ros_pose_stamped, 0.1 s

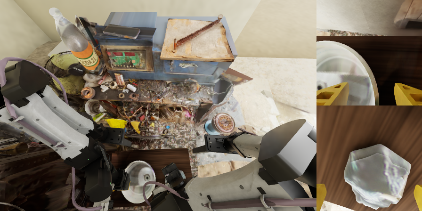R -177 -61 -7, -2 4 -100, 84 55 0, 93. L -214 177 24, -54 -21 -82, -17 98 -14, 48. Camera -81 -2 586, 43 7 -90, 8 -100 -4
right_pose: {position: {x: -0.1775, y: -0.0614, z: -0.0072}, orientation: {x: -0.477, y: -0.879, z: -0.010, w: 0.019}}
right_gripper: {position: 0.0929}
left_pose: {position: {x: -0.2136, y: 0.1773, z: 0.0236}, orientation: {x: 0.061, y: -0.951, z: 0.091, w: 0.290}}
left_gripper: {position: 0.0479}

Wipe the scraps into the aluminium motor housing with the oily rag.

right_pose: {position: {x: -0.1795, y: -0.0594, z: -0.0209}, orientation: {x: -0.470, y: -0.882, z: -0.014, w: 0.022}}
right_gripper: {position: 0.0936}
left_pose: {position: {x: -0.2133, y: 0.1792, z: 0.0091}, orientation: {x: 0.061, y: -0.952, z: 0.087, w: 0.287}}
left_gripper: {position: 0.0474}
